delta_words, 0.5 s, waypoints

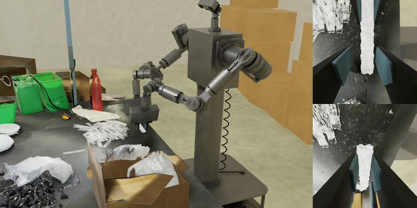R -100 784 1824, 6 99 -16, 94 -1 33, 18. L -81 781 1753, -13 92 38, 94 0 33, 38. Camera 876, 0 34 94, 100 0 0

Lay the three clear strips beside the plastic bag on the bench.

R left 3 away 1 tipaway 0 close 18 L right 1 down 9 away 6 tipaway 0 close 38
